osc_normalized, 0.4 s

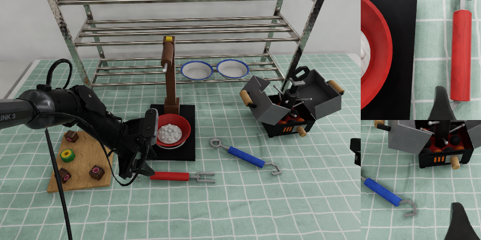R 228 -297 216, 79 0 -61, 0 -100 0, 31. L 305 96 61, -1 -50 -87, -100 5 -1, 43. Camera 0 29 528, 69 -2 -72, -3 -100 -1

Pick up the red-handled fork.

[0.000, 0.000, 0.000, 0.000, 0.000, 0.000, 0.38, -0.002, 0.000, -0.003, 0.001, 0.001, 0.004, 0.12]
